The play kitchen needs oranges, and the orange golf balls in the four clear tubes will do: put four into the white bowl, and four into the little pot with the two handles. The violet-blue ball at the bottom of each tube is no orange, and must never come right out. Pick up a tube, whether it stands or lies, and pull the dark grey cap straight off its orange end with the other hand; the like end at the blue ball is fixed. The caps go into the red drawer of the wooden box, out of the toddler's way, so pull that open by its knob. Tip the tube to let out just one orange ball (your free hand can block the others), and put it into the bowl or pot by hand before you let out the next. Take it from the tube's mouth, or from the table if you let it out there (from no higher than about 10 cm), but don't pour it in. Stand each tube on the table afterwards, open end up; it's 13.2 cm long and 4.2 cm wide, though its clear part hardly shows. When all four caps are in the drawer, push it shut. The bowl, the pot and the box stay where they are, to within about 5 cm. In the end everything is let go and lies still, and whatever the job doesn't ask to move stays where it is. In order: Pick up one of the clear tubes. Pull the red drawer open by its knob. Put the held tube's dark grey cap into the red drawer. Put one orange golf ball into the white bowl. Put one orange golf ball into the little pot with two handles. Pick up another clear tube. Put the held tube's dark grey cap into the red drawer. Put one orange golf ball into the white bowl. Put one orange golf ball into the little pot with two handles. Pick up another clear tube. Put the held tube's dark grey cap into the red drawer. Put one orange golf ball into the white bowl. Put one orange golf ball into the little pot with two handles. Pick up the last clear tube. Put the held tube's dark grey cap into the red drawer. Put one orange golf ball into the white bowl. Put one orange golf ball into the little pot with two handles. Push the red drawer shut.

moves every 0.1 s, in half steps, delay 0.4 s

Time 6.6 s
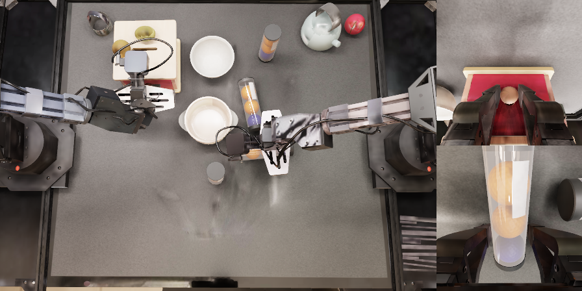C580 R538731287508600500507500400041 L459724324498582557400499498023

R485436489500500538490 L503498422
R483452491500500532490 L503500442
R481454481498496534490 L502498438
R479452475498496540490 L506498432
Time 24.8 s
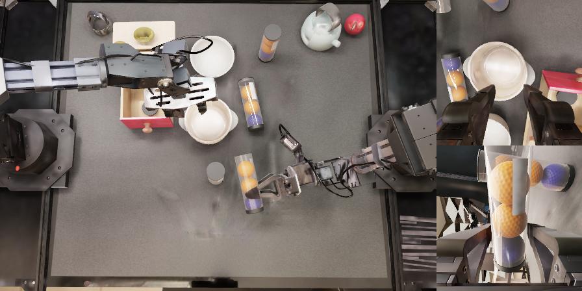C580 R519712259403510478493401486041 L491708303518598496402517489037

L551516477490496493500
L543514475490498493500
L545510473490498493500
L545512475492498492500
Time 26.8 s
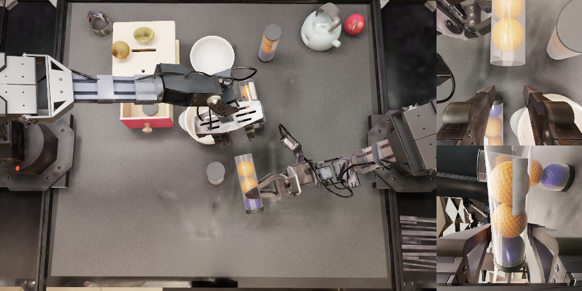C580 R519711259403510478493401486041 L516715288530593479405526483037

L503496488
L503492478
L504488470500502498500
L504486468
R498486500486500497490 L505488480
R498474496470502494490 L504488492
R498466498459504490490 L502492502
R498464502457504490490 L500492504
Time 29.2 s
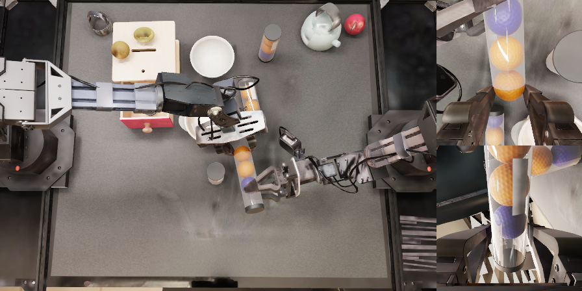C580 R518702259403509477484405527041 L516713283530593479405527483037

L497504516
R502514496516500503490 L495504520
R504526494533498508490 L493504524
R504534492539496510490 L495506520
R505530488535494508490 L493508512
R503528488528494506490 L492506508
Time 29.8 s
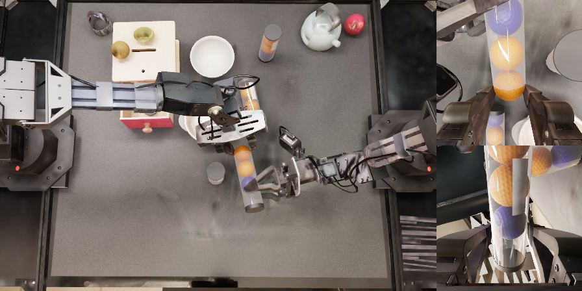C580 R518702260403509478485404524041 L517713284530593479405527483037

R503520486518496503490 L492506506
R501514486514496503490 L494506504
R501512488516496505490 L492506504
R499514490516496505490 L492506504
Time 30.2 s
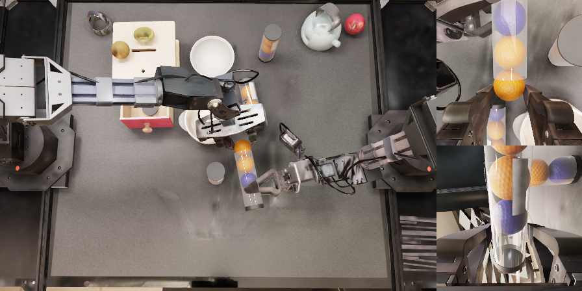C580 R518707260403509479490401503041 L517713286531593479405527483037

R499512490516496505490 L494504504
R499512490516496505490 L498504504
R497512490514496505490
R498510492510496503490
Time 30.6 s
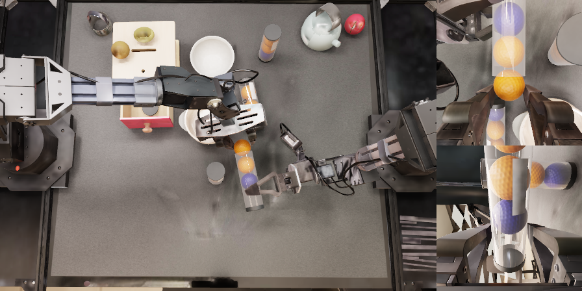C580 R519710260403510479491401494041 L516713286530593479405527483037

R498504492506498502490
R496498492
R495498490
R496498492
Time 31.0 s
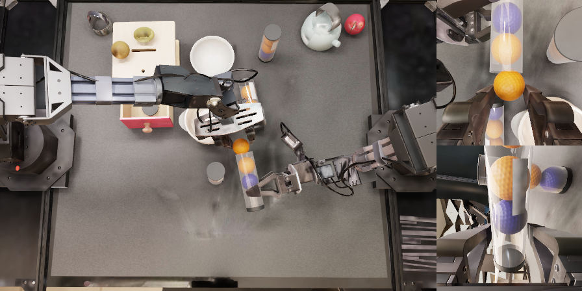C580 R519712260403510479493401487041 L516713287530593479405527483037

R495496490
R498498492
R498500492
R500500494
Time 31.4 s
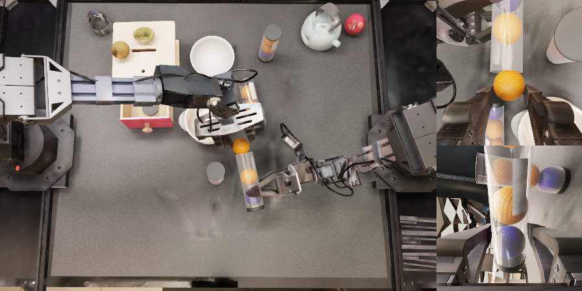C580 R519712260403510479493401485041 L516713287530593479405527483037

hold
hold
hold
hold
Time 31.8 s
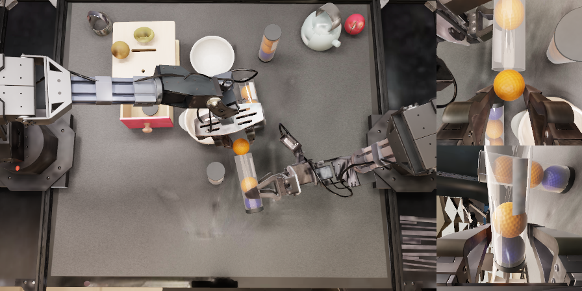C580 R518711259403509478494401485041 L516713287530593479405527483037

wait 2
L497498516504502502490
L494498532506502504490
L487494559508504506490
L484490577512504507490
L487488581512504505490
L485488581512506507490
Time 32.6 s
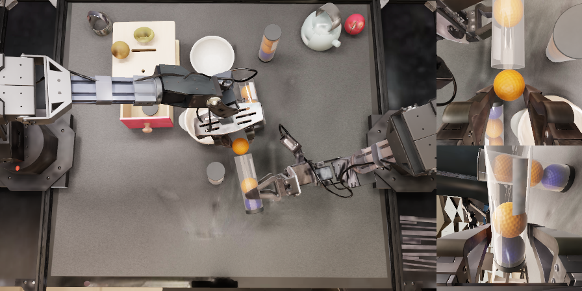C580 R519712259403510478494401484041 L515714288529593480405526484037

L485486581510506507490
L483488581511506509490
L481492583511506511490
L481496583511508511490
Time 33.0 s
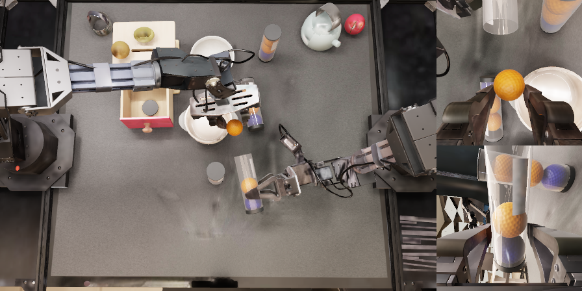C580 R518712259403510478494401484041 L511713302524596485403522489037

L481496581509508512490
L479498581507508514490
L479498583507508514490
L477500585507506514490
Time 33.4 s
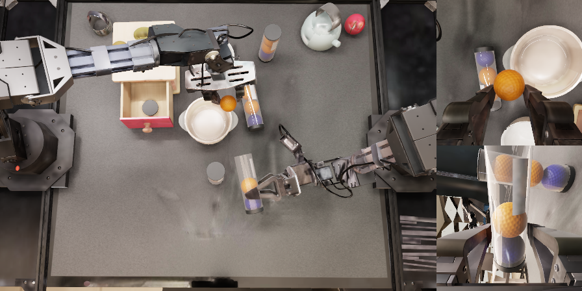C580 R518712259403510478494401484041 L508710314519598490402518494037

L479504583507508514490
L479512581505508514490
L479512581505508514490
L482530565505508512490
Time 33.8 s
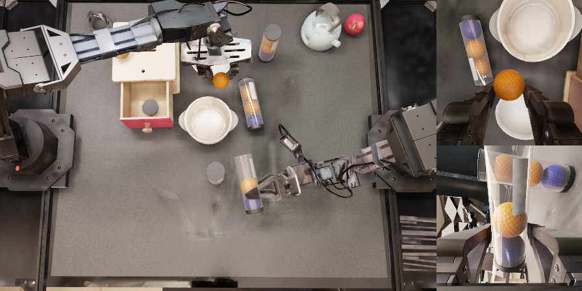C580 R518712259403510478494401484041 L503709330510599493401510501037

L487548553503508512490
L497558524502506506490
L504562500
L505560490
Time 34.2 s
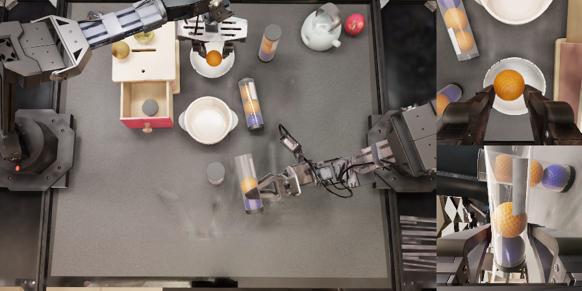C580 R518712259403510478494401484041 L499712344502600496400502507037

L501562486
L503552488
L503544488
L503528490
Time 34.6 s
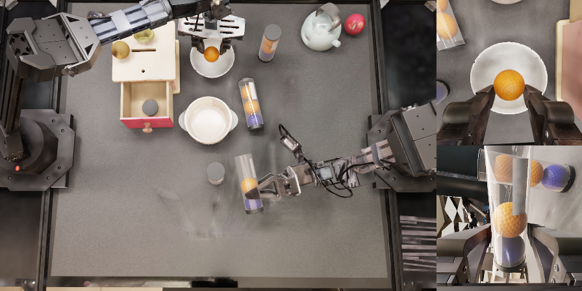C580 R518712259403510478494401484041 L498721347500600496400501509037

L502518492
L502510492500500502514
L502508492500500502509
L502508492500500502507
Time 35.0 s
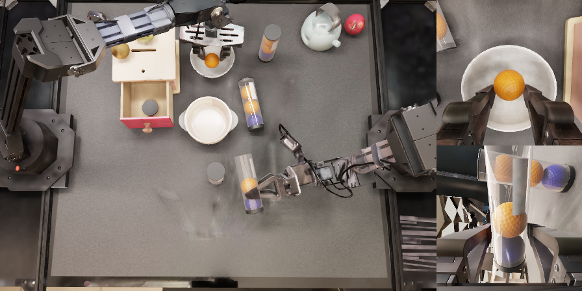C580 R518712259403510478494401484041 L499727346500600497400501509037

L502508492
L500508492
L500506496
L500486500
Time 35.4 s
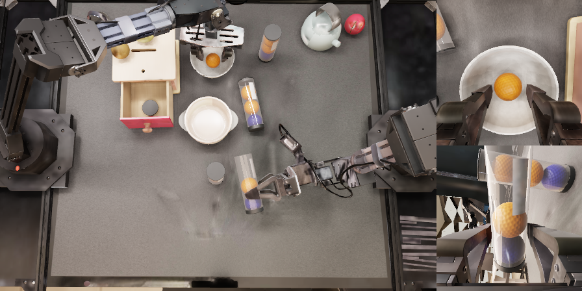C580 R518712259403510478494401484041 L499728346500600497400501509046

L500470502
L499444510
L503418518
L505424520
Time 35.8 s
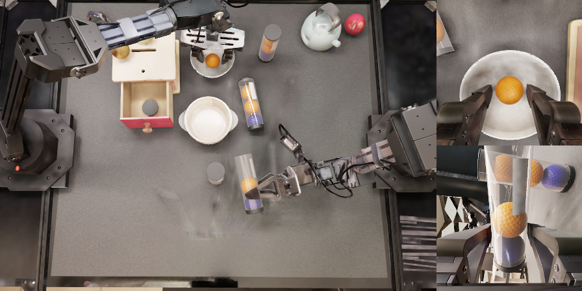C580 R518712259403510478494401484041 L499729345499600496400500509046

L514426499503496490490
L517430479501492488490
L525440454501490484494
L530458432499490482500
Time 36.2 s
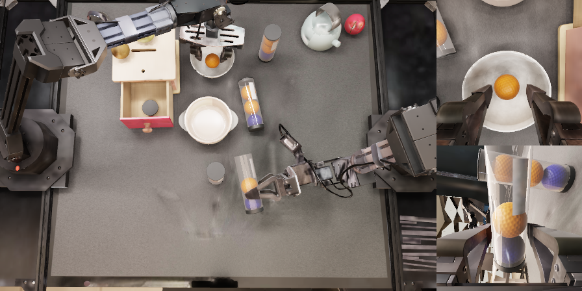C580 R518712259403510478494401484041 L498722345497600495401497510046

L533474420497490482500
L533478418495490482500
L531478422495490482500
L530480424495490482500
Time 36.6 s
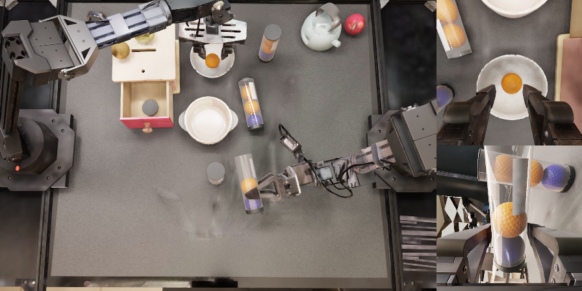C580 R518712259403510478494401484041 L501716339503600495400503503036

L527480422493490482500
L529478420493490482500
L527482420491492484500
L527486418489492485500
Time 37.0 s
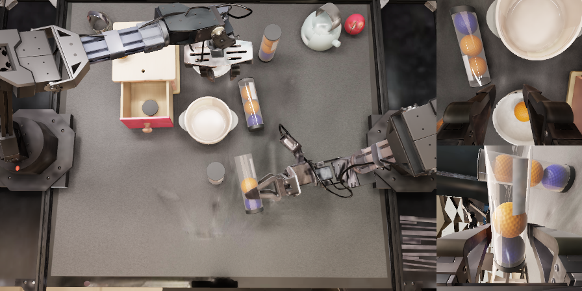C580 R518712259403510478494401484041 L506715325512599492401512497036

L525488418489490487500
L525488420489492487500
L521488421489494487500
L518492427489496489500
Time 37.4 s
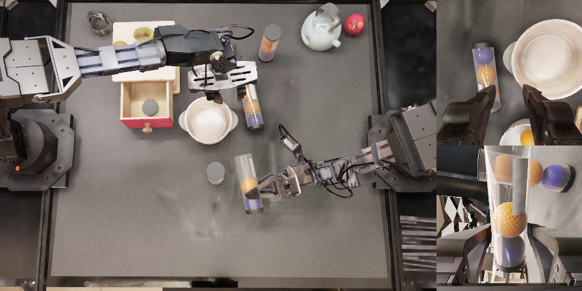C580 R518712259403510478494401484041 L511714310520597488402519490036

L516492435491496490500
L513490451494498492500
L510488461496500494500
L506484470496500494500
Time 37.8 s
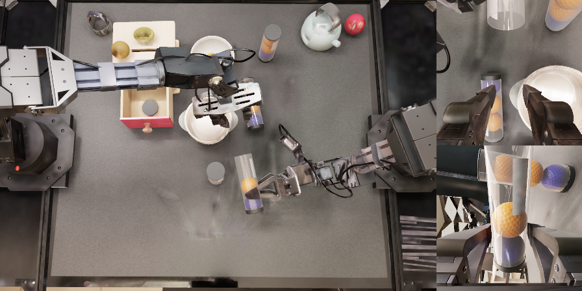C580 R518712259403510478494401484041 L514715296526595483404524484036

L506486472
L507484476
L505484486
L503484490
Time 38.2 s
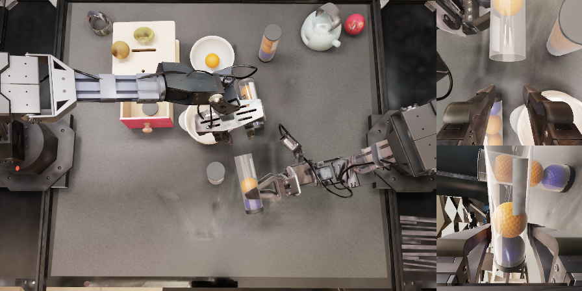C580 R518712259403510478494401484041 L516716289528594480405525483036

L503484490
L505482488
L505482488
L503482490
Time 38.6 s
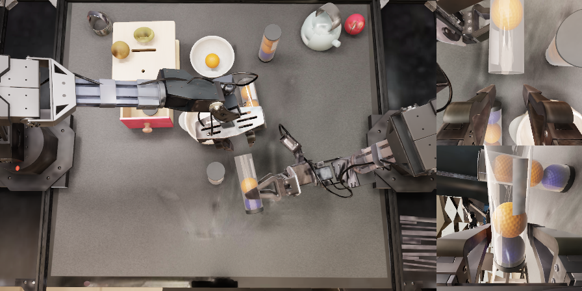C580 R518712259403510478494401484041 L516715286528594479405525483036

L505480490
L506480494
L506482496
L504482502
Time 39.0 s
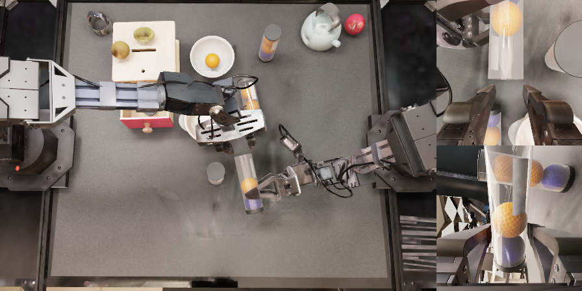C580 R518712259403510478494401484041 L516715283528594479405525483036

L504482500
L506482502
L506484500
L504488500
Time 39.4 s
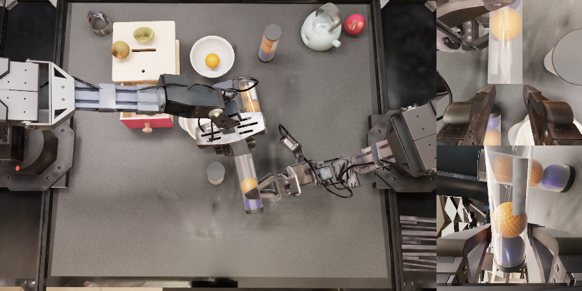C580 R518712259403510478494401484041 L516715283528594479405525483036

L504490500
L504492500
L502496500
L504496500
hold
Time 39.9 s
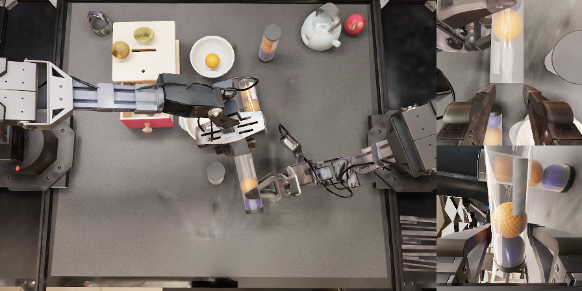C580 R518712259403510478494401484041 L516713283529593479405526483036

R500486500484500497490
R500474500467502492490
R498462500457504490490
R498458502455504491490
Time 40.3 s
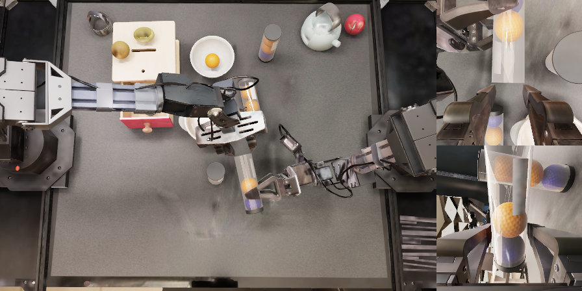C580 R518712259403510478494401484041 L516713283530593479405526483036

R498460504455504491490
R496460506455504491490
R498474506474502494490
R500486508490502497490
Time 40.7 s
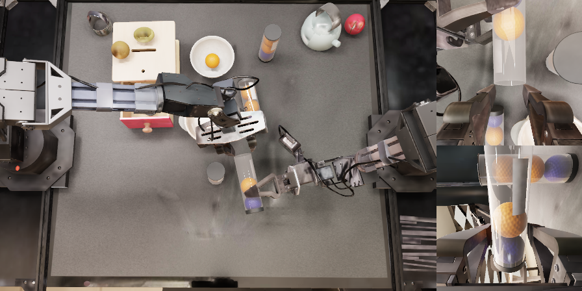C580 R518707258403510478488401508041 L517713283530593479405527483036

R500494508
R499494510
R498496508
R498494508
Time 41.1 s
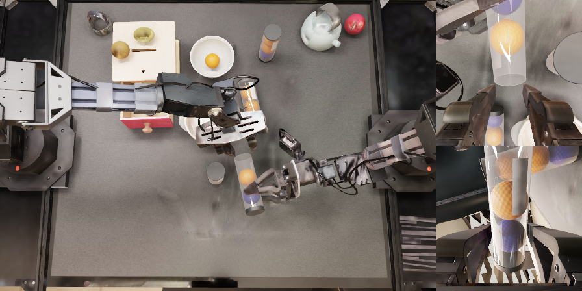C580 R518703258403510477484405527041 L517713283530593479405527483036

R498496508
R498498508
R498498504 L500500500500500500465
R498496504 L498500500500500500465
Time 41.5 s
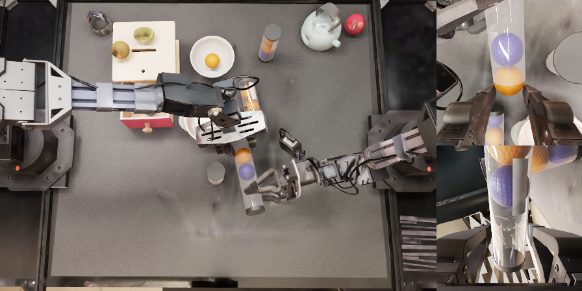C580 R518703258403510477483405527041 L517713283530593479405527483036

R496496506 L498500500500500500466
R498496504 L500500500500500500466
R498498504 L500500498500500500466
L496502506
